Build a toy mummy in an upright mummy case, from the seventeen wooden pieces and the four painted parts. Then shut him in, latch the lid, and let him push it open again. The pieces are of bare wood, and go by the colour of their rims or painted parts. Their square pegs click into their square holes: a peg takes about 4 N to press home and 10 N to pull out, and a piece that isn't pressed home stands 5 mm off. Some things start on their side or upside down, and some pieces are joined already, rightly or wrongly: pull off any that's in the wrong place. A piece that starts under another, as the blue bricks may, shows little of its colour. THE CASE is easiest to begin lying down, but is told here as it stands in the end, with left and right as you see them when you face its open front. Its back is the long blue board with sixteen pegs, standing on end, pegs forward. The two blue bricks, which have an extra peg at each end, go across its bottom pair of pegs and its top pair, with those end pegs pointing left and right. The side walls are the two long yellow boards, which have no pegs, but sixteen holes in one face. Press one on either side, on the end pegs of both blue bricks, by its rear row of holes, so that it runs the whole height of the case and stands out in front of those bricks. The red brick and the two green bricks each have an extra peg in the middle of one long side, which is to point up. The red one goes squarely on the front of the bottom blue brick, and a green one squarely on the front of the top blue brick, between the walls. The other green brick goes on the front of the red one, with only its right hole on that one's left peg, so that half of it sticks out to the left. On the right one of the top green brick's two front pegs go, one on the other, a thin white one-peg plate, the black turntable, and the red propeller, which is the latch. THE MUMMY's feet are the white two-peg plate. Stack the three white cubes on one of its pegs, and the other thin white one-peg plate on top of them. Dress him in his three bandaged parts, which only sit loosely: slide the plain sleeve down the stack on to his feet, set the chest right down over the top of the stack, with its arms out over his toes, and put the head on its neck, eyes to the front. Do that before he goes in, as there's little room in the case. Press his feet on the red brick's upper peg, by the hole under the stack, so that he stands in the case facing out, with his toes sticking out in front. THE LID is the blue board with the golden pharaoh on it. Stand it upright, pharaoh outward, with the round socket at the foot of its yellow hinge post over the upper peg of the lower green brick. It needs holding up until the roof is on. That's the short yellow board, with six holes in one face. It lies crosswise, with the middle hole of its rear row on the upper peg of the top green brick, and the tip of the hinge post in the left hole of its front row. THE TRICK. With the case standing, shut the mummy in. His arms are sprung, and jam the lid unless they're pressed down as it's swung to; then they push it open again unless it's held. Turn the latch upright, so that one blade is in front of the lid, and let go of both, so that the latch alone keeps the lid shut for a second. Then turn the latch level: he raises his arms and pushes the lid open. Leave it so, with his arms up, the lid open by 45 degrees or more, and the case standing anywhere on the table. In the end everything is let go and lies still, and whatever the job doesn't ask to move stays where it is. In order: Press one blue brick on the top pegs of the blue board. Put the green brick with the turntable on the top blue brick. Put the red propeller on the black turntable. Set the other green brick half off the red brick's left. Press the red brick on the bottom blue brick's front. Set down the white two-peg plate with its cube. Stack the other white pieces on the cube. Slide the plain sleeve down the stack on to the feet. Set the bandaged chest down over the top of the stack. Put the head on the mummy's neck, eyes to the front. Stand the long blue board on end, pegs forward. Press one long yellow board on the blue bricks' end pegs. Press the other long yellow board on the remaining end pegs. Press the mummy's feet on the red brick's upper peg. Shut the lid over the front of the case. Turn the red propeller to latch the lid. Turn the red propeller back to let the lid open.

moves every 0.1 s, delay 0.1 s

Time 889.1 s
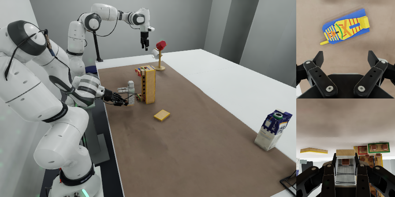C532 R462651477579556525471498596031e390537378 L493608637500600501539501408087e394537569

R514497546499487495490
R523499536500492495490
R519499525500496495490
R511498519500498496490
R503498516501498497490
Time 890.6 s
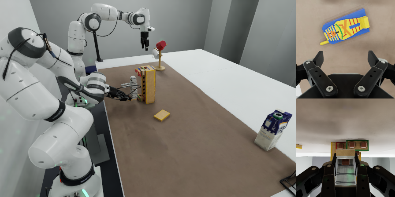C532 R468651489578552534460501592031e384544388 L493608637500600501539501408087e394537569

hold
hold
hold
hold
hold
hold
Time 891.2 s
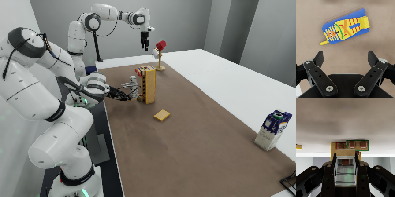C532 R468651489578552534460500592031e384544388 L493608637500600501539501408087e394537569

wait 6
R504499502499499502490
R509498505498499503490
R514498507498499503490
R518497509498499503490
R520498510498499502490
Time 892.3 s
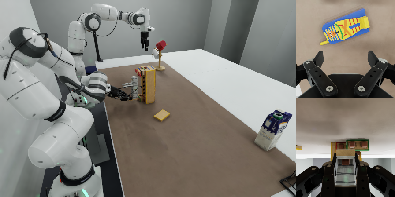C532 R471651490577554533461499592031e386544389 L493608637500600501539501408087e394537569

R519499510
R518500511
R517501511498498499490
R512501510498497499490
R511502509498497498490
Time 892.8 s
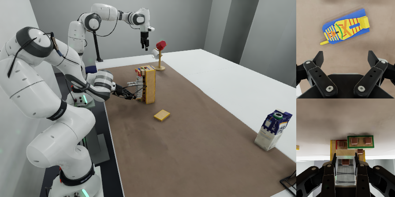C532 R477650492576556533462497593031e389544392 L493608637500600501539501408087e394537569

R511502509498497498490
R512502509498497497490
R510505509497497497490
R508508508497497496490
R506510507497496496490
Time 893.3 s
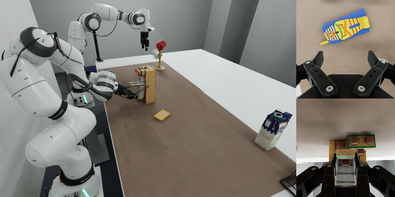C532 R479651494575557532463497593031e391544395 L493608637500600501539501408087e394537569

R505510506498496496490
R505508505498497496490
R505508504498497496490
R505507504499498496490
R505507504499498497490
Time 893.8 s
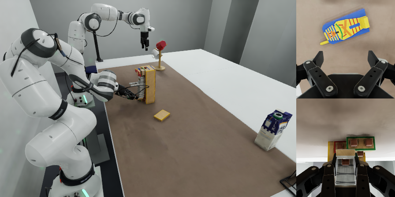C532 R479652494576557533462498592031e390546396 L493608637500600501539501408087e394537569

R505507503499498497490
R504507503499498497490
R504506503499498498490
R503505502
R502503501
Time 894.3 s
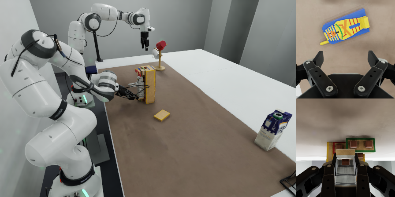C532 R480653495576556534460500592031e388548398 L493608637500600501539501408087e394537569

R501502500
hold
R500501498
R502493499
R504486500
R504486500
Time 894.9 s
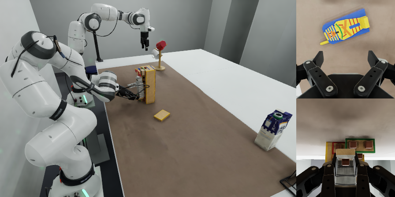C532 R481654496577555534460500591031e387549399 L493608637500600501539501408087e394537569

R503486501
R501487501
R499487500
R499488500
R498488500
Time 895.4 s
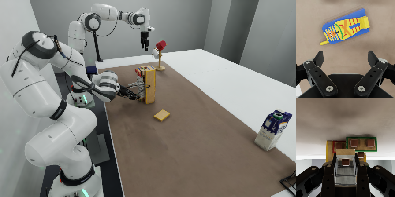C532 R482653496577555533460500592031e388549399 L493608637500600501539501408087e394537569

R498489499
R496491498
R496495497
R496498496
R498502495
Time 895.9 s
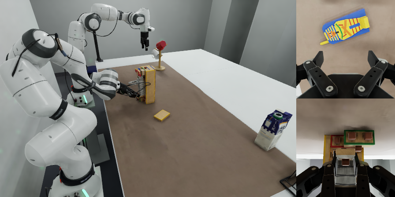C532 R482649497576555535459500591031e390546397 L493608637500600501539501408087e394537569

R499503495
R500503496
R501502498
hold
hold
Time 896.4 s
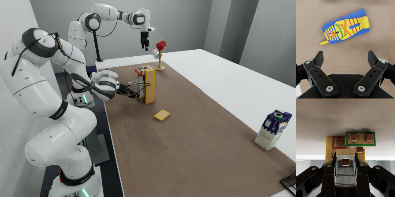C532 R481650496576556534459500591031e391545396 L493608637500600501539501408087e394537569

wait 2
R504500502
R508500504
R511500505
R513501507
R514501509
R513501512
R511501514
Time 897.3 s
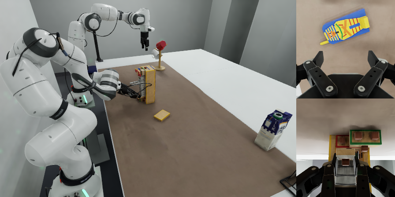C532 R485650495576556532461500592031e392545397 L493608637500600501539501408087e394537569

R510502515
R510503515
R509503515
R507503514
R505503513
